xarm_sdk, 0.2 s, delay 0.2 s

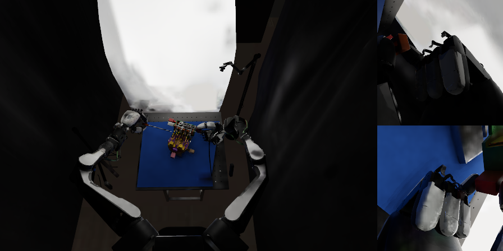R 536 -87 80, 57 82 -1, 6 -3 100, 24, tips 47 99 66, 49 48 71, 27 75 4, 40 74 -11, 54 71 -26. L 561 218 96, 4 -88 -48, 84 -23 49, 10, tips 31 -93 69, 27 -57 71, 13 -73 13, 26 -76 -3, 41 -77 -14. Camera -139 -24 1206, 53 0 -85, 0 -100 0
right.set_servo_cartesian([536.2, -86.8, 80.2, 90.3, -3.9, 145.0])
right.set_gripper_position(209)
right.move_thumb(46.8, 98.7, 65.8)
right.move_index(49.1, 47.8, 71.5)
right.move_middle(27.2, 74.8, 3.5)
right.move_ring(40.2, 74.4, -10.9)
right.move_little(53.9, 71.0, -25.8)
left.set_servo_cartesian([560.7, 218.3, 95.9, 134.7, 46.9, 38.3])
left.set_gripper_position(92)
left.move_thumb(31.2, -92.5, 68.7)
left.move_index(27.4, -57.5, 71.2)
left.move_middle(13.3, -72.9, 13.5)
left.move_ring(26.3, -76.2, -2.5)
left.move_little(41.4, -76.9, -14.5)

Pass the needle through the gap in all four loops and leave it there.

right.set_servo_cartesian([536.1, -84.1, 80.1, 90.2, -3.6, 144.7])
right.set_gripper_position(0)
right.move_index(49.1, 47.9, 71.4)
left.set_servo_cartesian([560.7, 218.3, 96.0, 134.7, 46.9, 38.4])
left.set_gripper_position(0)
left.move_thumb(31.1, -92.6, 68.8)
left.move_middle(13.2, -72.9, 13.4)
